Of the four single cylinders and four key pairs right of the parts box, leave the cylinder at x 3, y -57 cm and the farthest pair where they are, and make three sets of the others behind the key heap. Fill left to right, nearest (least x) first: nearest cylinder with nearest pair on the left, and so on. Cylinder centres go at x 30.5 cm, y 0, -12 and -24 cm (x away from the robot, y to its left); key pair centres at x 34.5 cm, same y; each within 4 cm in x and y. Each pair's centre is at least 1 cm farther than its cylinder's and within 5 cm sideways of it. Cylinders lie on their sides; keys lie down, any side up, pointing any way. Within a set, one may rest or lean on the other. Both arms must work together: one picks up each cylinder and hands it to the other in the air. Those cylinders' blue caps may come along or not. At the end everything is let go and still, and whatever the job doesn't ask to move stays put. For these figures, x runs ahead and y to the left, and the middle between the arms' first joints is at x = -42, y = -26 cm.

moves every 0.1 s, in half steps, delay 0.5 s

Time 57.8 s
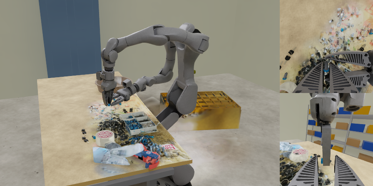C520 R449666660435513425424484563053e563658787 L449670661491599515563494577019e528548654

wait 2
L486514480494504504490e495512502
L450552433483514513490e485538507
L413592388467526522490e474574514
L401614379459538525490e470596517
L412614402460546522490e476602519
L435596438469544516490e485590518
L463566474482532508490e491560512
L486528497495514502490e498526506
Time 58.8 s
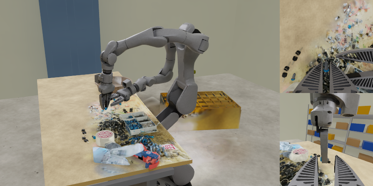C520 R448666660435513425424484563053e563658787 L442676651486599506569506573019e526552655

L497508503
hold
hold
hold
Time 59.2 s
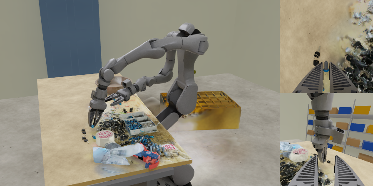C520 R448666660435513425424484563053e563658787 L425695631470595487583532545019e522569658

hold
hold
hold
L500500500500502500514
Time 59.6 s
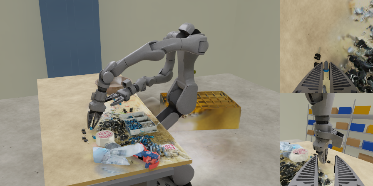C520 R448666660435513425424484563053e563658787 L424697631469594487584534542019e521572659

L500500500500502500512
L501500498498500499509
hold
hold
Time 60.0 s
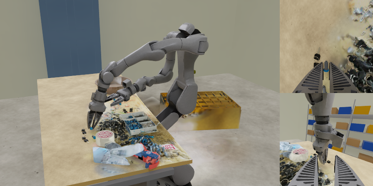C520 R448666660435513425424484563053e563658787 L424697631469594487584533542019e521572659

L502500494
L501478496
L501456498
L498420499
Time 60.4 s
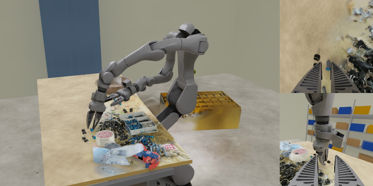C520 R448666660435513425424484563053e563658787 L424697632469594487585533541028e521572659

L497398501
L496384499
L496384501
L495428502
